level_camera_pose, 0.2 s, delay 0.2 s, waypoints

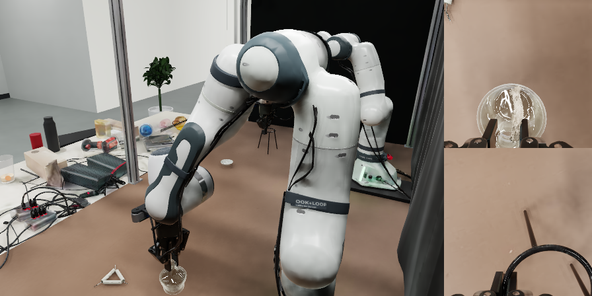R 247 630 1894, 0 100 0, 72 0 70, 8. L -146 669 807, 0 100 1, 64 -1 77, 24. Camera 757, 0 36 93, 100 0 0
R562658723500600500572500570008 L463667452500600501564499577024

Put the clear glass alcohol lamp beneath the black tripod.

R562658723500600500571500570000 L464667451500600500563500577000
